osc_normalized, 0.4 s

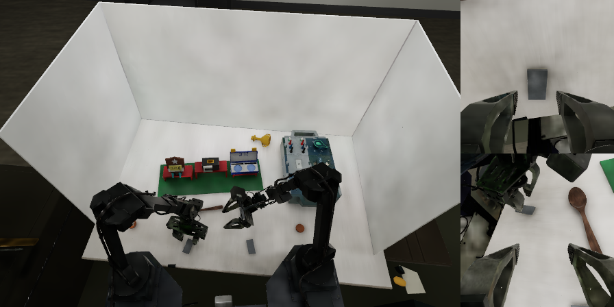R 201 -16 88, -18 81 -56, 97 4 -25, 65. L 136 134 41, -24 8 -97, -35 -94 1, 47. Camera -167 -8 1059, 57 -4 -82, -6 -100 1

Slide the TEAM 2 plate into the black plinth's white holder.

[0.000, 0.000, 0.000, 0.000, 0.000, 0.000, -1.00, -0.027, 0.008, -0.089, 0.000, 0.000, 0.000, -0.38]
